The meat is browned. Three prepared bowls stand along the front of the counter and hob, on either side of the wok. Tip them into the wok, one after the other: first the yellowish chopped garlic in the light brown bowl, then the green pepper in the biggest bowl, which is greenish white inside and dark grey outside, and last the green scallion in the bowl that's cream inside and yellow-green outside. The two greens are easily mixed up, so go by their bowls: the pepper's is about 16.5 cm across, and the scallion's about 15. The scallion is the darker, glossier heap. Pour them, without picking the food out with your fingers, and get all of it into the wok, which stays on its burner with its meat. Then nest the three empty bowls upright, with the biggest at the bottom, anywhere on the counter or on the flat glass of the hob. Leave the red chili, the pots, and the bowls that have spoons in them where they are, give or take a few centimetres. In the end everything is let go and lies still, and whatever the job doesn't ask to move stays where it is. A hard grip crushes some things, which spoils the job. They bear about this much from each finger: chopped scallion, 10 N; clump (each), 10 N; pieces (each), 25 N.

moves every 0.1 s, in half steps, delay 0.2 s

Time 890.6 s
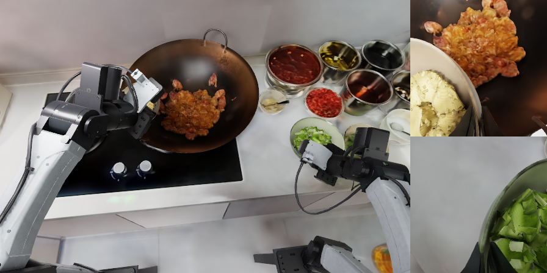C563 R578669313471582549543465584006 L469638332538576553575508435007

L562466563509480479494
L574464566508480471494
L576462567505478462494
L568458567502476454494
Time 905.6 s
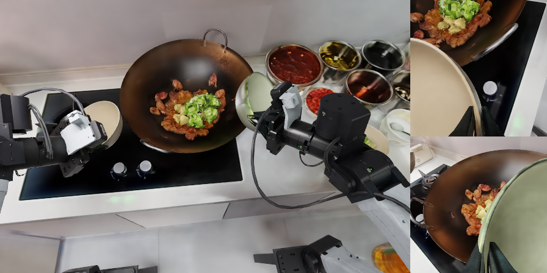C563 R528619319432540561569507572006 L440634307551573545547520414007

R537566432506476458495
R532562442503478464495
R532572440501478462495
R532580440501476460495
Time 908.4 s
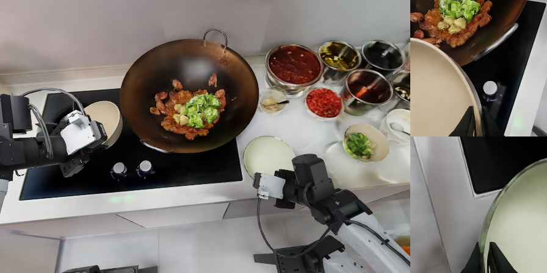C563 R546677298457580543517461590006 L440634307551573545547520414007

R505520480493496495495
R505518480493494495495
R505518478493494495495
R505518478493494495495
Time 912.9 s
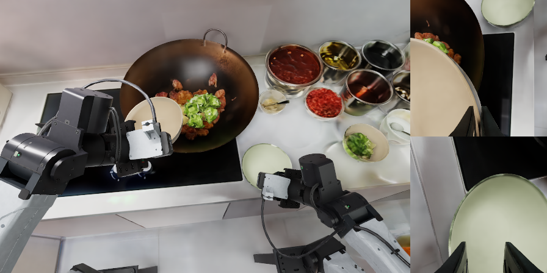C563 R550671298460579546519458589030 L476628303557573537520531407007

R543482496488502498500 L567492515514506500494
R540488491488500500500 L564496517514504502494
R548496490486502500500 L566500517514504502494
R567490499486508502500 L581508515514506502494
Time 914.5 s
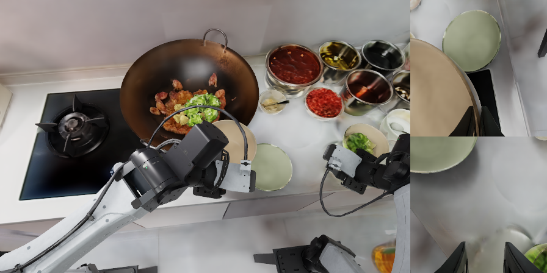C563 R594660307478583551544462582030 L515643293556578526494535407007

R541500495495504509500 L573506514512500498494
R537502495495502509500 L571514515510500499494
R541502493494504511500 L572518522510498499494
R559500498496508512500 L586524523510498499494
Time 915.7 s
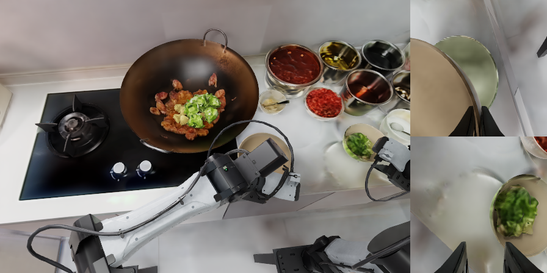C563 R626660309486584553558464573030 L540662293551583522484534407007

R533522508500506512500 L545530528508498497494
R517516506501504510500 L537518525508498497494
R505516509501500510500 L529512522509498495494
R496518512501500510500 L526508520511498495494
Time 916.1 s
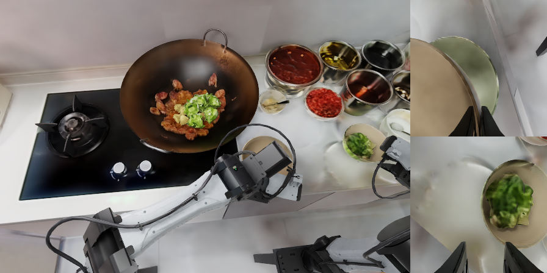C563 R633663310487584553561465571030 L543669295550584521484532407007

R494522511501500510500 L526508520511498493494
R492524511499500510500 L524516517509498495494
R491526509498502512500 L518526515506498499494
R489530509498502514500 L516534514506498501494
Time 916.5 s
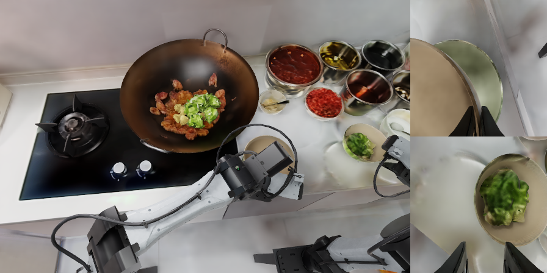C563 R635664312489583554560462570030 L546668296553582522485535407007

R487532508496502514500 L515540512
R481530506496502516500 L513538512
R478528501496500516500 L511530511
R476526497496500516500 L513520512
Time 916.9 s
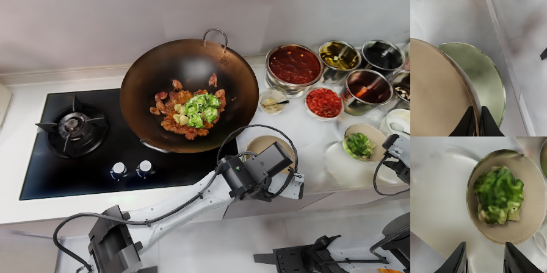C563 R637665313490583555561461569030 L546671296552582522485534407007

R476526497494500515500 L513516512506498501494
R476524497494500515500 L513516512506498501494
R476524495494500515500 L511516511
R476522495496500516500 L511512510
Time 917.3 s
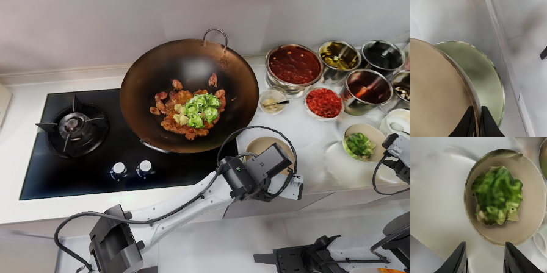C563 R636666314489583555561462569030 L546672297552582522485535407007

R480512495496500512500 L507504507
R486504496499500508500 L505498505
R492500499 L504492503
L504490503
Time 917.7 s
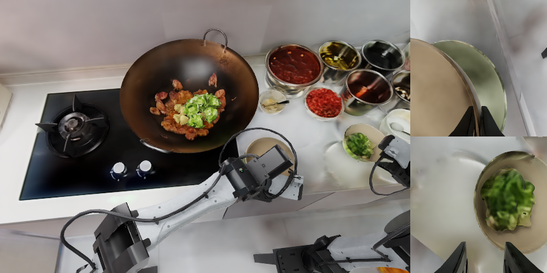C563 R634668313485583554563467570030 L547675297551583523485535408007

L502492502
L500492500
L500492500
L500492500
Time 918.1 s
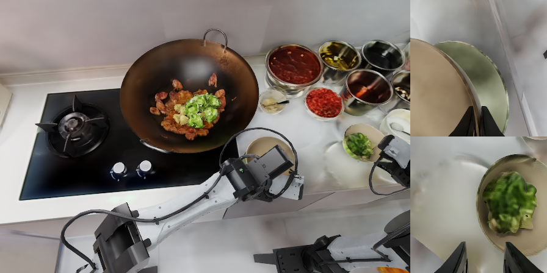C563 R634668313484583554564467570030 L547674298552582524485536408007

L500494500
L500494500
L500494500
L500494500
L500494500
L500496500
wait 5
L500502500
L502508500
L502512500
L504516501
L504522501
L504526501
L502534498
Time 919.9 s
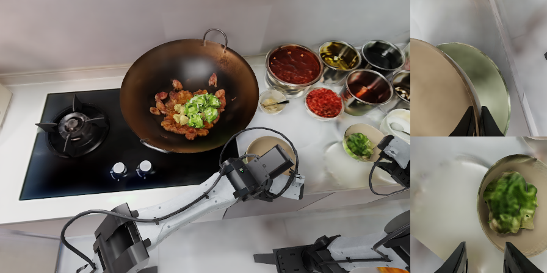C563 R634668313484583554564467570030 L548674298553581525486537408007

L500540498
L498546498
L499550496495500505494
L499554496495500505494
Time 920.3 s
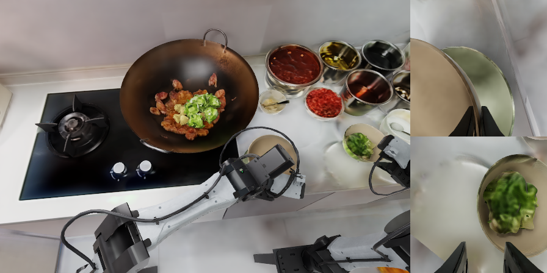C563 R634668313484583554564467570030 L549674299554580525486538409007

L499554496497500506494
L497562496495500507494
L497566496495500507494
L497564494495500507494
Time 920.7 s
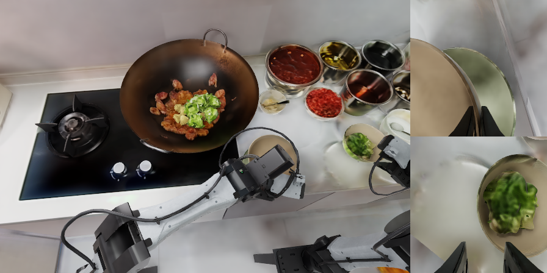C563 R634668313484583554564467570030 L549675299554580526486539409007

L497564494495500507494
L497562496497500508494
L497560496497500506494
L495562493495500505494
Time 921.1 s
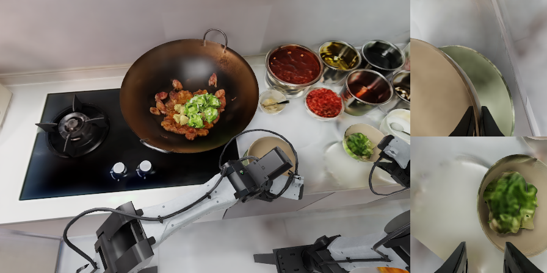C563 R634668313484583554564467570030 L550677299554580525486538409007

L495564493495500507494
L495558493495500507494
L495558493497500506494
L495560493497500506494
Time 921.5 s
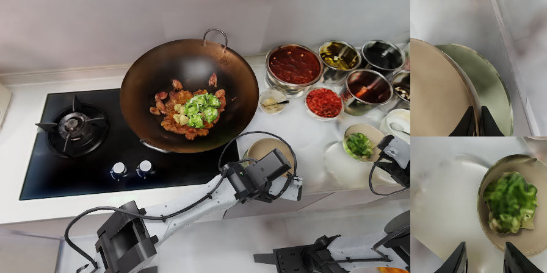C563 R634668313484583554564467570030 L550680299554580525486538409007

L493560493495500507494
L493558493495500505494
L493558493497500506494
L491558493497500506494
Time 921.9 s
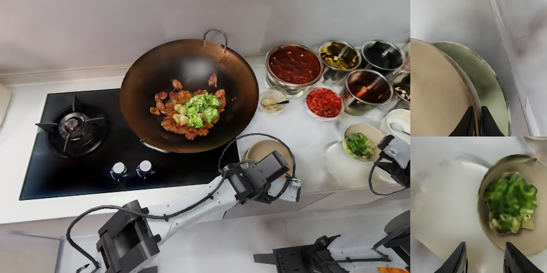C563 R634668313484583554564467570030 L550683299554580525486538409007

L489558492495500505494
L491556493495500505494
L491554493497500506494
L489554492497500506494
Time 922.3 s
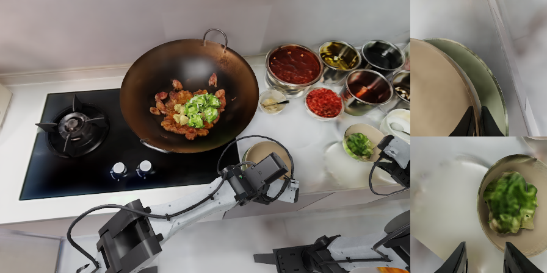C563 R634668313484583554564467570030 L549686298554580525486538409007

L487558490497500506494
L485556490495500505494
L489548490495500505494
L491540493497500506494
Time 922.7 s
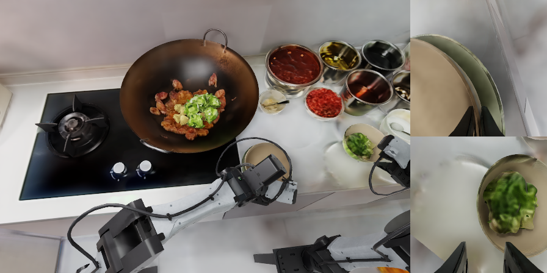C563 R634668313484583554564467570030 L548688298554581525486538409007

L489540492495500507494
L489540492495500507494
L489540490495500507494
L489538492495500507494
L489536492495500507494
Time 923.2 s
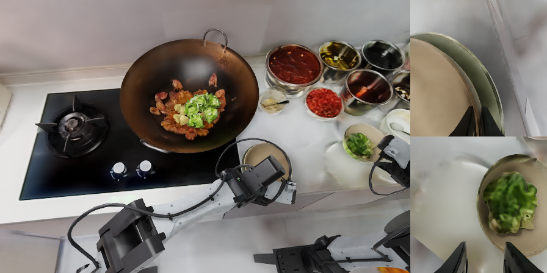C563 R634668313484583554564467570030 L549689298554580526486539409007

L487534490495500507494
L487528492495500507494
L500500500500500500494
L500500500
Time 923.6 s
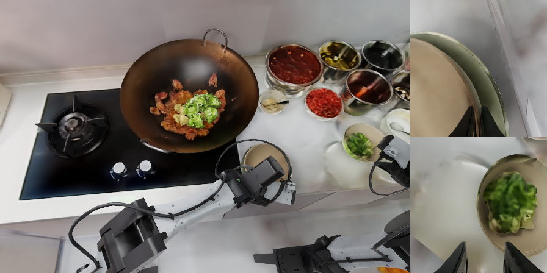C563 R634668313484583554564467570030 L549689299555579526487540409007

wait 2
R492514515 L500502500500500500514
R484528530502500498500 L500500500500500500513
R476544545 L498502498500500502510
R477550551504500499500 L489512492495500505500
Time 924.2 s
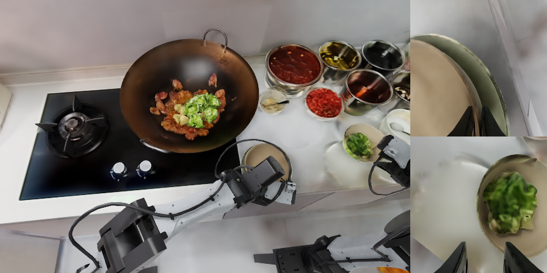C563 R631671315483583554563467571030 L551688300557577528488542410019

R493550550504504497500 L487488488495500505500
R504556545503506496500 L488464486495500507500
R511554536500506498500 L484436484495500505500
R512550528 L484408484
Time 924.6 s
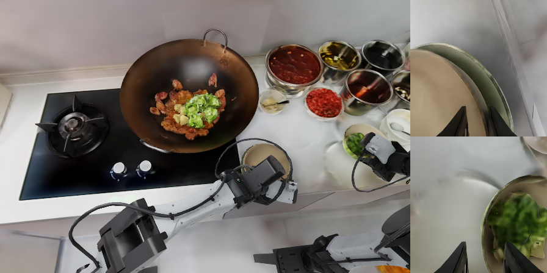C563 R627678321482582555562466571030 L550688299556579527486541410019

R513538522 L487398490
R510530517 L467386492501498496500
R506528515 L448382493501498492500
R504528513 L430382493503498492500
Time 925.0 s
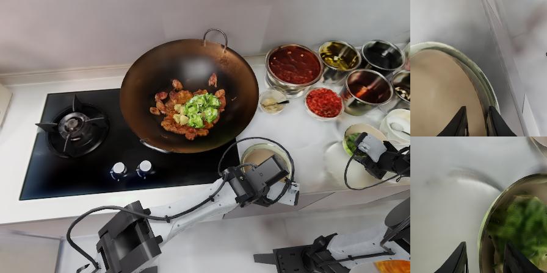C563 R628683324483582555562465570030 L548683296552582524484537409019

R503526508 L441412490
R503520504 L431444491
R502514502 L421468488496500501500
R502514502 L406472481496502503500
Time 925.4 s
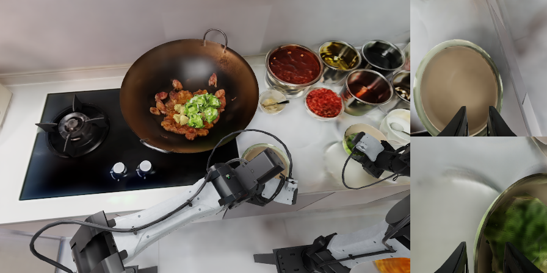C563 R628685325484581556562465570030 L541667295555579527486541410019

R502514500 L427462486
R500514500 L429452487501502494500
R500512500 L426458482499502494500
R500508500 L410466478
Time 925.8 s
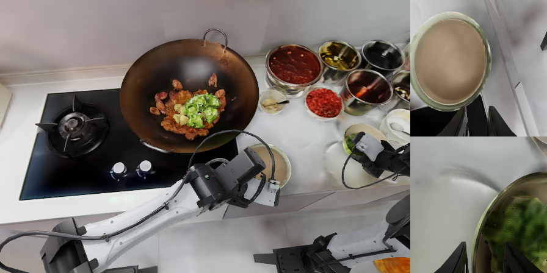C563 R629685325484582556563465570030 L529666293553581525485538409019

R500504500 L429468485
L430470483501502494500
L424474478501504494500
L409480474
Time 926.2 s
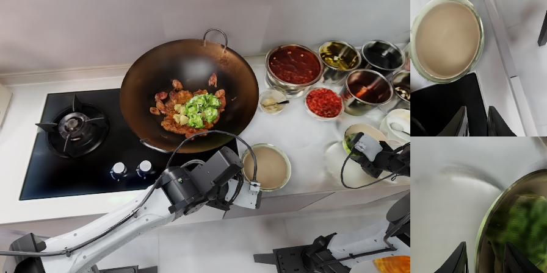C563 R629686325484582555563466570030 L517663291553581525485538409019

L432474483
L434474479501502494500
L429482474
L409490470
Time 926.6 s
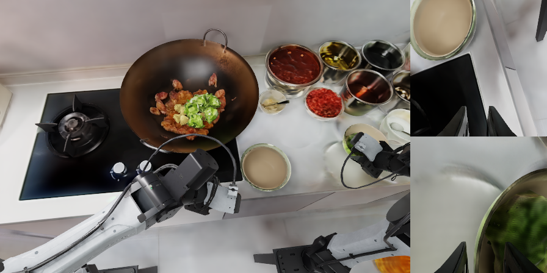C563 R629686325484582555563466570030 L506661288554580526485539409019

L427486474
L433486473
L437492472
L433500469498504498500
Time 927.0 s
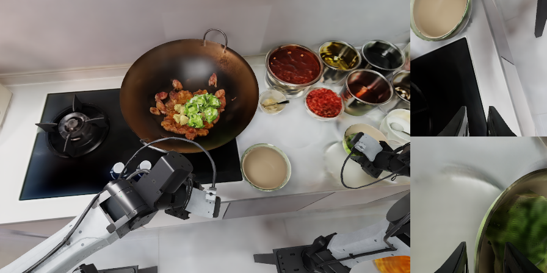C563 R629686325484582555563466570030 L494659286554580527486540409019

L439496472
L461496477
L468496480
L472500480
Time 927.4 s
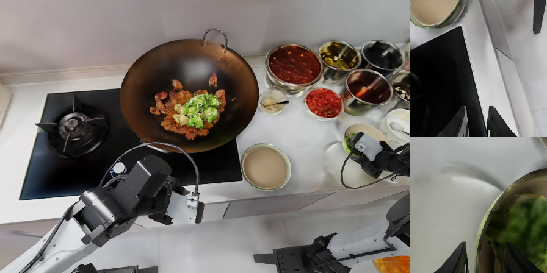C563 R629686325484582555563466570030 L485659283554579527486540410019

L468502480496502497500
L470498480
L474498480
L476498481
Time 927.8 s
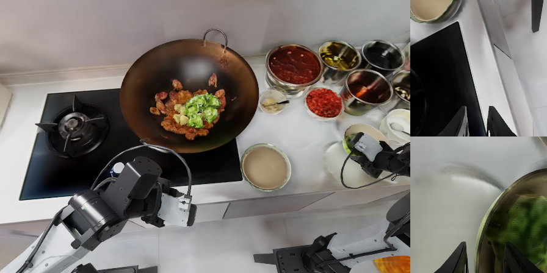C563 R629686325484582555563466570030 L482659282554580527486540409019

L476500481499500496500
L478500483
L484500484
L489498489
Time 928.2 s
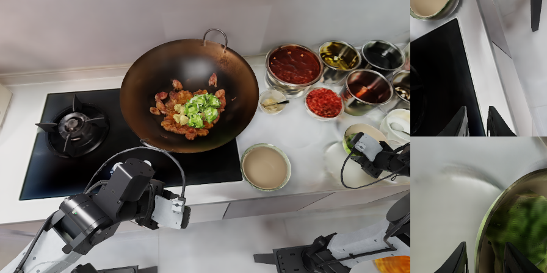C563 R629686325484582555563466570030 L479659281555579527486540410019

L493500489
L493500489
L493500489
L493500489
L495500491
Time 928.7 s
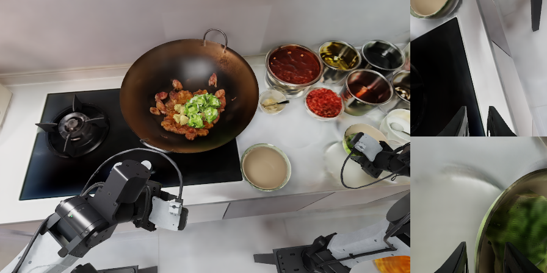C563 R629686325484582555563466570030 L478659280555579527486540410019

L497500496
hold
hold
hold
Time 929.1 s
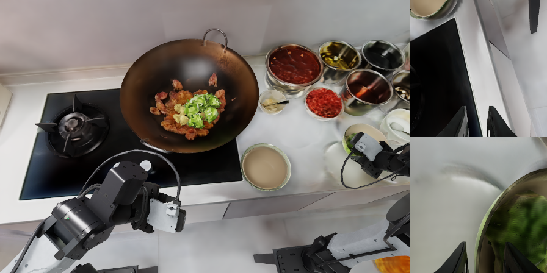C563 R629686325484582555563466570030 L478658279556579526487540409019

R500500500500500500470
R500500500500500500470
R500500500500500500489
hold
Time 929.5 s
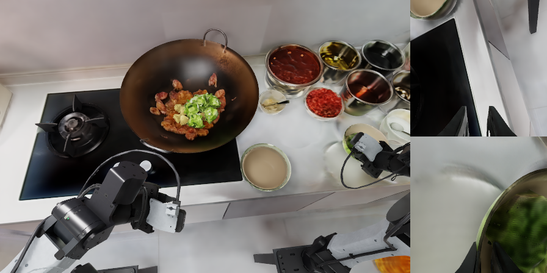C563 R629686325484582555563466570005 L478659279556579526487540409019

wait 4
R500480500
R500460500
R494432501
R490404501
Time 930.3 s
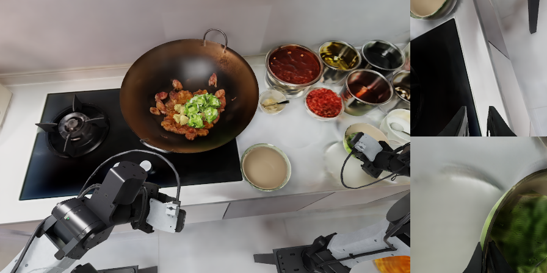C563 R628686325483583554563468570005 L478659279556579526487540409019

R485390504507500495497
R483378510511500491497
R494396517516498488497
R504418519518498488497
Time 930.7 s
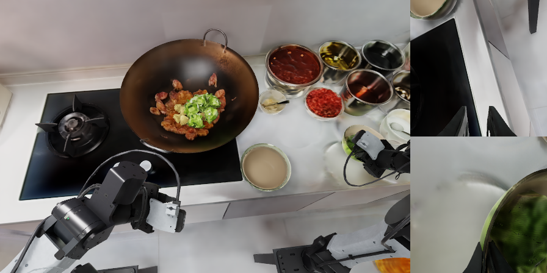C563 R624678323480585549565474572005 L478659279556579526487540409019

R510442517515500490497
R512450518515500490497
R515450520515500490497
R517448522518500488497
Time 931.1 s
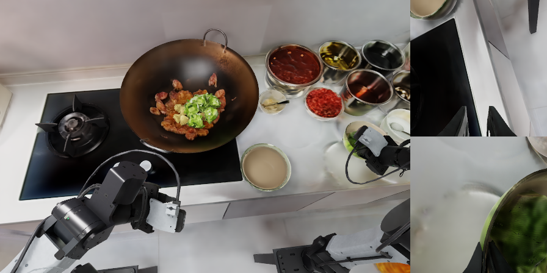C563 R623675322480585548565475572005 L478659279556579526487540409019

R515450522518500488497
R512460518515500490497
R508476513511500493497
R507492511506498499497
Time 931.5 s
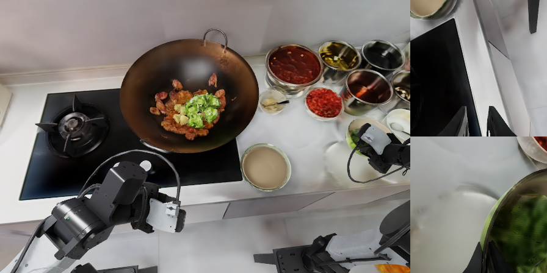C563 R624670324483584552564469570005 L478659279556579526487540409019

R503500506
R499502506
R497506504
R498508502
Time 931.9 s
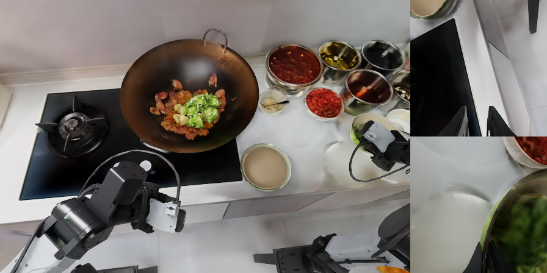C563 R625668325485582555563465570005 L478659279556579526487540409019

R500508500
R500508500
R500508500
R500506500
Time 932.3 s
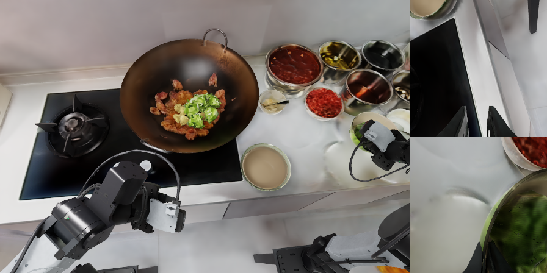C563 R625668325484582555563466570005 L478659279556579526487540409019

hold
hold
hold
R477490503
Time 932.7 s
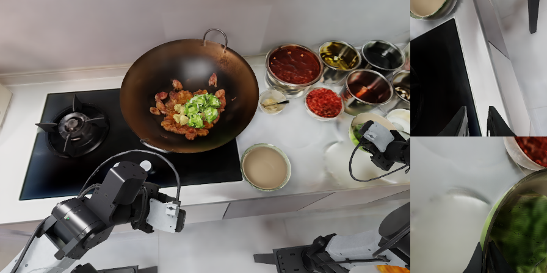C563 R624669326483582554563466570005 L478659279556579526487540409019

R457478506
R434464509500498502497
R420452508
R427454500500500502497
R428456493
R427464490493504505497
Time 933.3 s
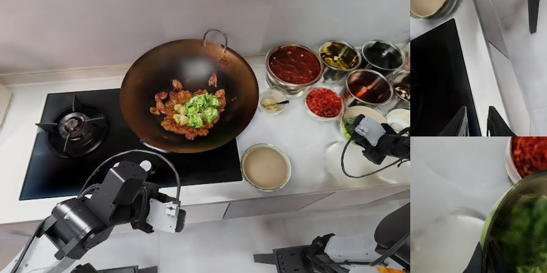C563 R613662330479580556559464573005 L478659279556579526487540409019

R420462491493504505497
R441470490494506501497
R445466491494508499497
R447462491494508497497
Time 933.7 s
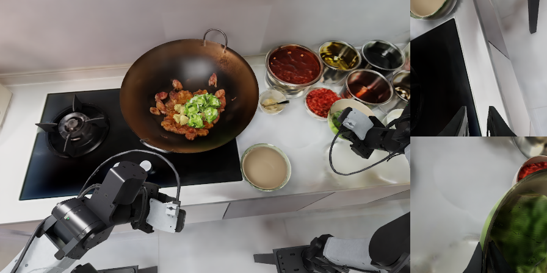C563 R601658331474580555557467575005 L478659279556579526487540409019

R436456496496508497497
R450458495498508498497
R452454498501508496497
R452452498501510496497
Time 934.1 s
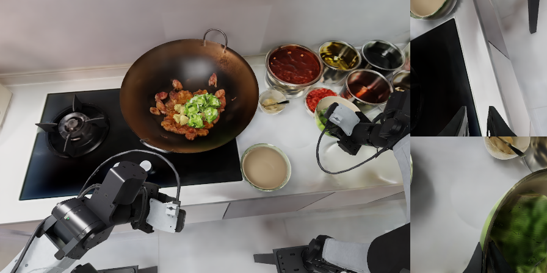C563 R588653332471580553556470577005 L478659279556579526487540409019

R441450500501510496497
R454456498503508496497
R456454498503510496497
R456454498503512496497
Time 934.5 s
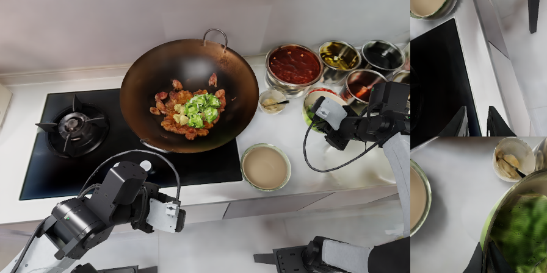C563 R578648333468580552555471579005 L478659279556579526487540409019

R445450501503512496497
R458456500504510497497
R459454503504512497497
R459454505504514497497
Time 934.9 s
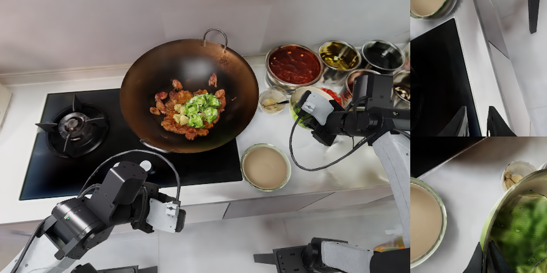C563 R566643333465579550554473580005 L478659279556579526487540409019

R449450507504514497497
R457460506504512497497
R458466511502512498497
R460474515500516498497
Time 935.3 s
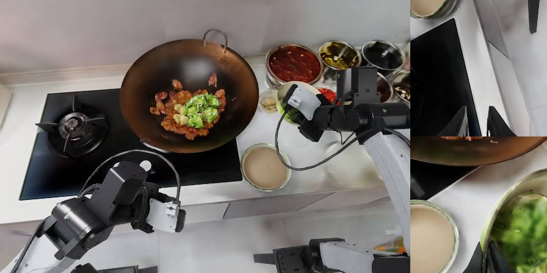C563 R555636333462578551553473580005 L478659279556579526487540409019

R447470517500516498497
R458474515502514498497
R459472517504514501497
R457472521504516501497
